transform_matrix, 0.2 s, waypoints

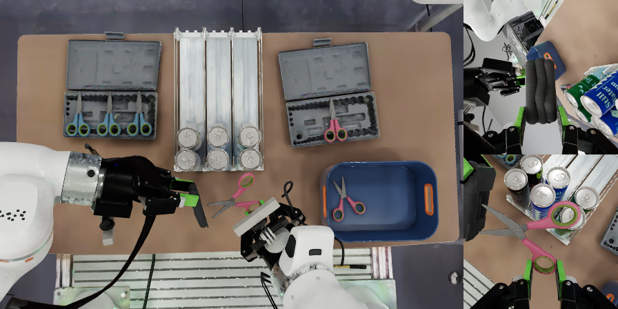R 351 -68 207, 43 26 -86, 59 -81 5, 34. L 395 68 242, -17 -91 -39, 49 26 -83, 43. Camera 442 1 856, 5 -3 -100, -1 -100 3
right matrix: 0.683 0.591 0.429 0.351 0.531 -0.805 0.264 -0.068 0.502 0.047 -0.864 0.207; gripper: 0.034
left matrix: -0.853 0.495 -0.168 0.395 0.332 0.263 -0.906 0.068 -0.404 -0.828 -0.388 0.242; gripper: 0.043

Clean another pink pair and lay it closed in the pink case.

right matrix: 0.682 0.592 0.430 0.350 0.531 -0.805 0.266 -0.068 0.503 0.047 -0.863 0.208; gripper: 0.000
left matrix: -0.853 0.492 -0.173 0.389 0.336 0.263 -0.904 0.090 -0.400 -0.830 -0.390 0.244; gripper: 0.002
